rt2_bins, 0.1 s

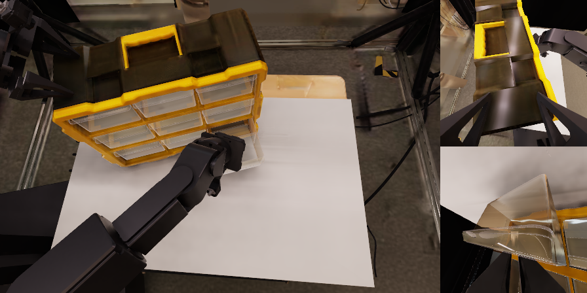R 677 149 100, 47 42 -78, -82 54 -20, 10. L 397 255 331, 67 -8 -74, -11 -99 0, 80. Camera 640 -81 703, 0 36 -93, 98 -17 -7

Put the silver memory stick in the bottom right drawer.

0 127 129 128 128 128 128 242 128 128 128 128 128 128 51
